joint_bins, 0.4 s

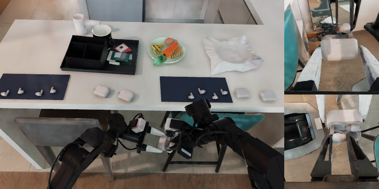R joints 25 119 -87 38 28 -47, 337 -92 34, 10 54 -84, 98 -22 -2, 23. L joints -29 154 -73 -83 -72 -7, 357 -53 8, -21 -98 -2, -98 21 0, 60. Camera 5 15 751, 61 2 -79, 6 -100 2

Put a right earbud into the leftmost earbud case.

135 133 123 131 120 133 0 128 127 128 128 128 129 49
